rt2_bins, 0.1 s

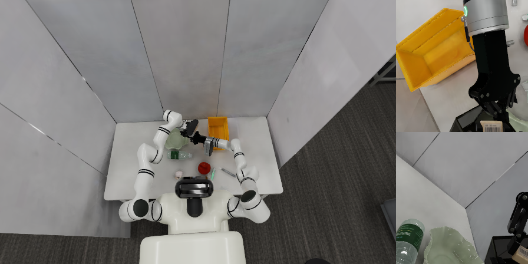R 497 30 176, 41 86 -29, 69 -9 72, 2. L 510 35 219, 24 -21 -95, -80 51 -31, 29. Camera -120 -20 1400, 47 -1 -88, -4 -100 -1

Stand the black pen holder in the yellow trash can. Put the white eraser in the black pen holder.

0 128 128 128 128 128 128 255 128 128 129 128 128 128 76
